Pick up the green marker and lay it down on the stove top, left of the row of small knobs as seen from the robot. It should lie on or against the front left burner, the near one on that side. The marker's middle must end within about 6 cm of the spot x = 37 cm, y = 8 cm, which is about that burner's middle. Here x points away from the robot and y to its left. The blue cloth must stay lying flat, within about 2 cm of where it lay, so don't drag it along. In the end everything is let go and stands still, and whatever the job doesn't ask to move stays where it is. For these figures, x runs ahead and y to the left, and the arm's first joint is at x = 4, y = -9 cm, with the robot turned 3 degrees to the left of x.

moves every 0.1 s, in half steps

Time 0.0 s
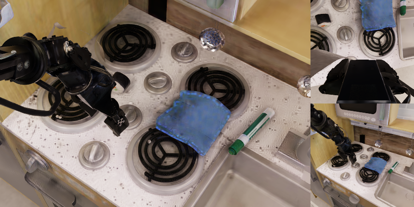C555 R485639340529595507427517567050

R512502499500500500477
R520500503502496500477
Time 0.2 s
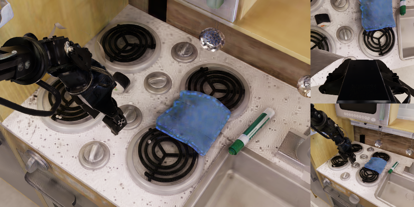C555 R486639339529596507427517566034

R542504502502496502487
R560506503506498502500
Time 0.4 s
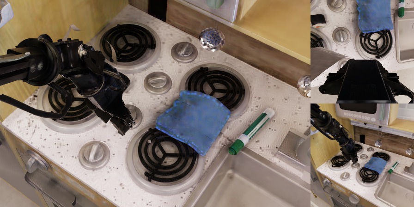C555 R490640339527596507426517565027

R570506505508500502500
R570508503506500504500
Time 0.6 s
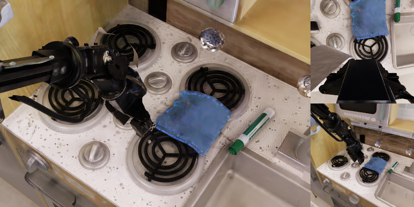C555 R497641339526596508425514565027

R570508505506502504500
R570510505506502504500
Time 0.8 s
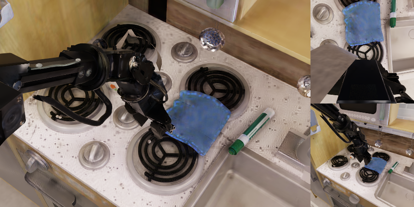C555 R502642339524597509425512565027

R570510507508500504500
R570510505508500504500
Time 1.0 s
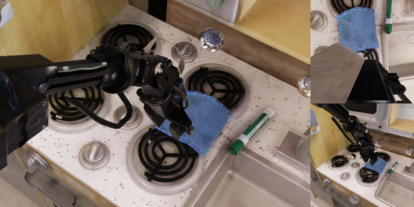C555 R511644340521597512425508565027

R570510509506500502500
R570512509506500502500
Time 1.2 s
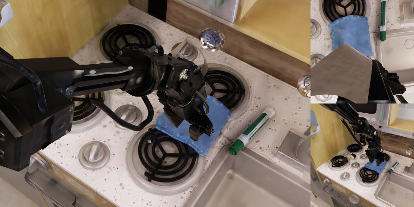C555 R518645341520597514425506565027

R569514511506498502500
R567518511504498504500
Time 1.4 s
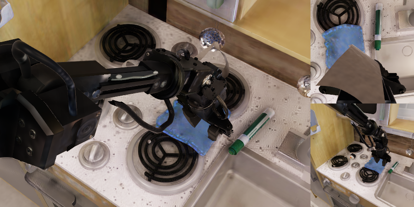C555 R525647342519597517424504565027

R565520513504500504500
R559522513
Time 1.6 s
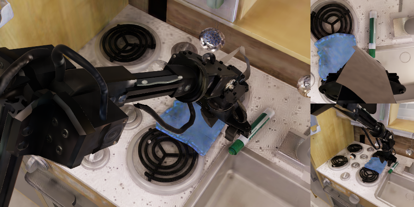C555 R532649343517597518425502566027

R536512510502498500500
R527510513
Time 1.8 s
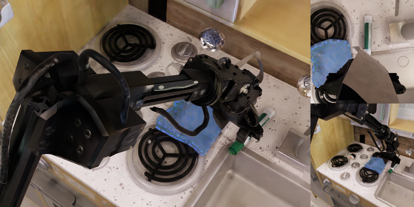C555 R536651344517597518425501566027

R525510517
R523512517500496500500
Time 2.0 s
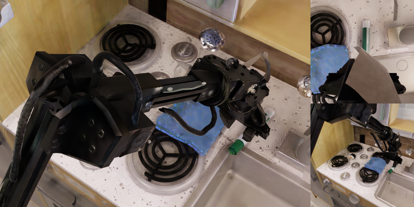C555 R538653345517597519425501566027

R517510515
R511504512
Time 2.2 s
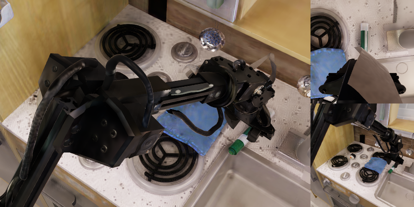C555 R540654346517597518425501566027

R507502514
R505504514
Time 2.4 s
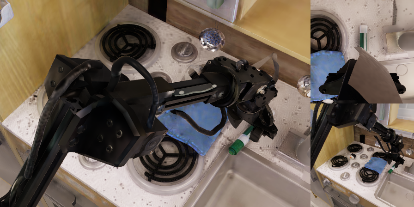C555 R541655347517597518425501566027

R503504514
R503504514
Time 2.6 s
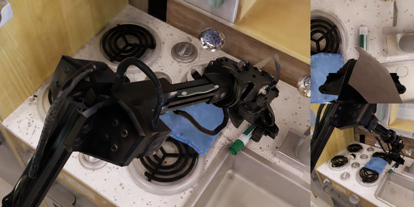C555 R542656347517597518425501566027

R503502516
R501502514
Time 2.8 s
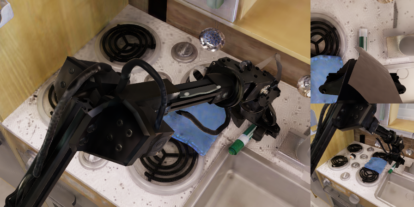C555 R543657348517597518425500566027

R498498510
R496494508
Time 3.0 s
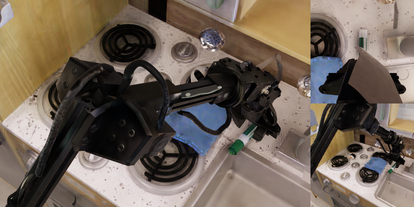C555 R543657348517597518425500566027

R496494506
R496492508
R494494508
R494494508
R496496504
R500496502
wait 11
R502510504500502502500
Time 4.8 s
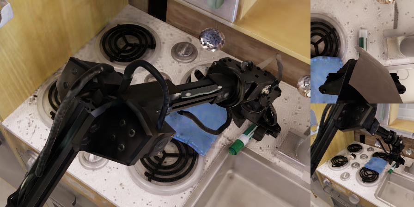C555 R543657348517597518424501565027

R508516508502504500500
R508526510502506500500
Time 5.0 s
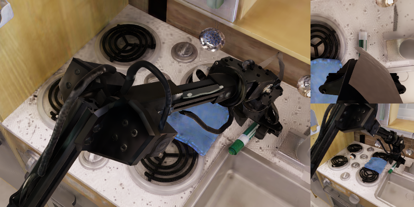C555 R544658349517597518424500566027

R508536510
R506530508
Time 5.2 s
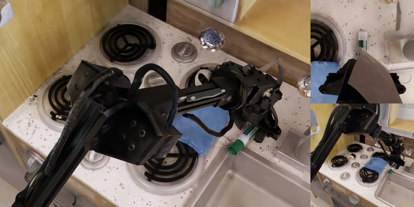C555 R544661349516597518425500566027

R506520506
R504510504502504500473
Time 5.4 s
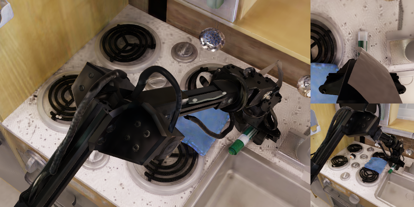C555 R545663350515597517425500566022

R504504504502504498473
R502502502502502498484
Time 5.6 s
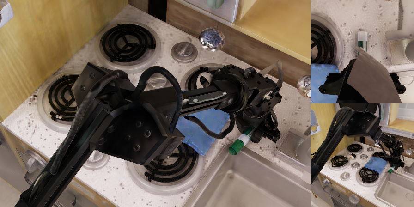C555 R545663350515597517425500567016

R502500504502502498485
R504500504502502498485
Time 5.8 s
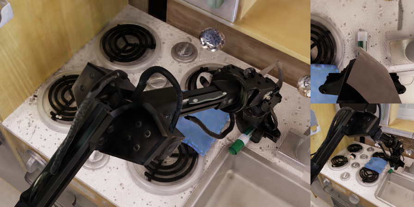C555 R545663350515597517426500567016

R502494502
R500488498
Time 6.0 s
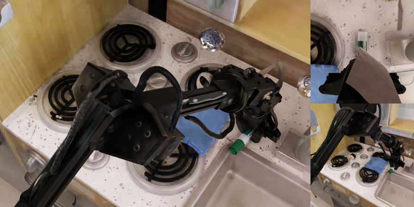C555 R545663350515597517426500567016

R496472494
R494458492
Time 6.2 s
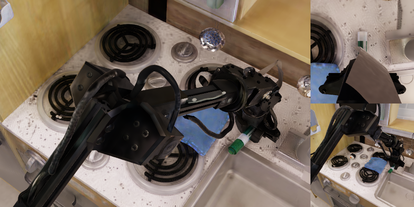C555 R545662349515597517426500567016

R494454490
R496458492
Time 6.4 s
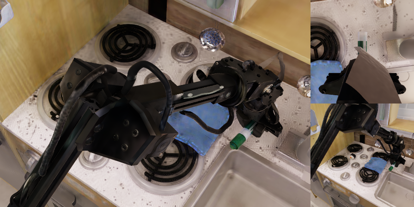C555 R544657349517597519426500567016

R496478494
R498490496
